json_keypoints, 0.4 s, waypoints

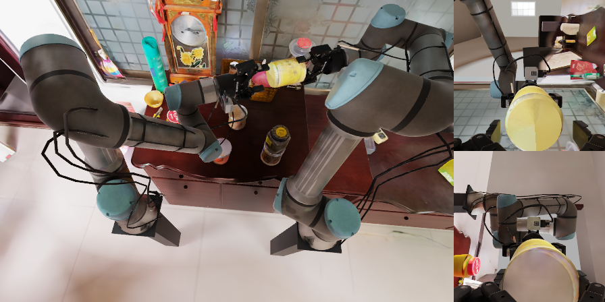R 428 -179 387, -37 93 0, 0 0 100, 80. L 389 -87 385, 37 -93 -1, 0 1 -100, 87. Camera -184 7 957, 46 2 -89, 8 -100 2
{"right": {"points": [472.7, -290.0, 387.5, 427.9, -178.9, 336.9, 427.8, -178.5, 436.9]}, "left": {"points": [344.4, 24.2, 385.7, 389.1, -86.8, 331.5, 389.1, -87.4, 438.7]}}

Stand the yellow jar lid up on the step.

{"right": {"points": [475.0, -296.1, 387.5, 430.3, -184.9, 356.7, 430.2, -184.6, 417.0]}, "left": {"points": [342.1, 30.2, 386.3, 386.8, -80.8, 331.9, 386.7, -81.5, 439.5]}}
